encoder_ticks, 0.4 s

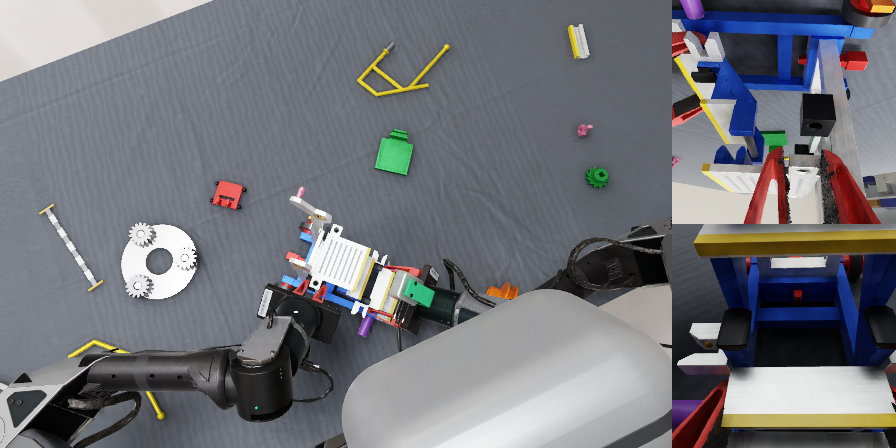R joints -22 138 -40 -115 -63 62, 265 -44 48, 64 59 -49, 67 -74 -1, 72. L joints -23 145 -28 49 87 112, 306 63 165, 37 -39 -84, 73 69 0, 16. Camera 217 68 923, 21 -10 -97, -44 -90 0
1797,3624,1597,743,1335,2753,72,1789,3699,1724,2608,3034,3317,16

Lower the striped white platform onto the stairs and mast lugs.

1797,3623,1597,743,1337,2754,31,1791,3683,1720,2608,3017,3335,0
